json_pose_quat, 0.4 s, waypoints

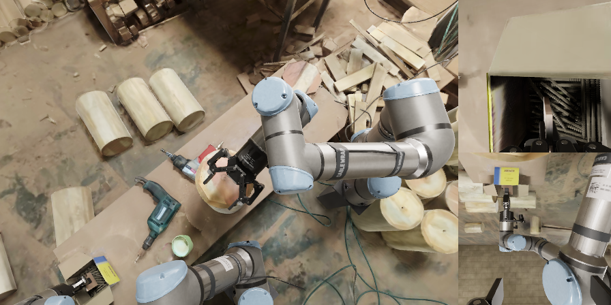R 327 198 525, -6 92 -40, -100 -7 0, 87. L 445 760 99, -1 -26 -97, 4 96 -26, 6. Camera 247 224 1224, 20 -17 -96, -65 -76 0
{"right": {"position": [0.327, 0.198, 0.525], "rotation": [0.376, -0.611, 0.570, 0.400], "gripper": 0.087}, "left": {"position": [0.445, 0.760, 0.099], "rotation": [0.001, -0.018, -0.991, 0.132], "gripper": 0.006}}

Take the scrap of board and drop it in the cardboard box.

{"right": {"gripper": 0.088}, "left": {"position": [0.445, 0.760, 0.093], "gripper": 0.000}}
